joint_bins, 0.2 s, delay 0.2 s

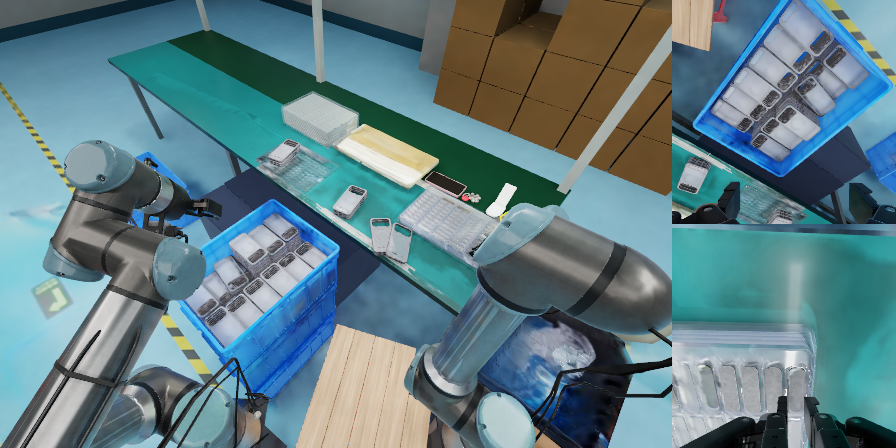R joints 50 -76 121 -137 -65 -89, 535 -428 64, 31 30 -90, -76 65 -4, 17. L joints 71 -127 112 -103 -82 -15, 373 361 416, 49 -1 -87, 2 100 0, 88. Camera -118 20 960, 65 3 -76, 3 -100 -1

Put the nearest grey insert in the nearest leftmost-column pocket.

128 129 129 127 128 128 49 128 128 128 128 128 128 255
